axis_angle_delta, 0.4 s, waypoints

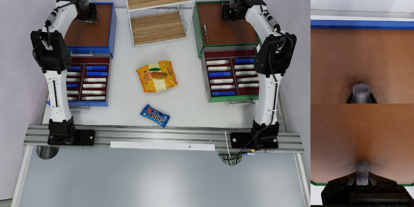R 622 -322 122, 63 3 -78, -7 100 -1, 21. L 609 368 124, 57 0 -82, 1 -100 1, 18. Camera -162 28 898, 35 1 -94, 1 -100 0

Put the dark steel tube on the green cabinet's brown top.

right position: -0.1 0.0 0.1; rotation: 0.78 0.59 0.23 0.5; gripper: 3.8
left position: -0.1 0.0 0.0; rotation: 0.90 -0.01 0.43 0.1; gripper: 3.7
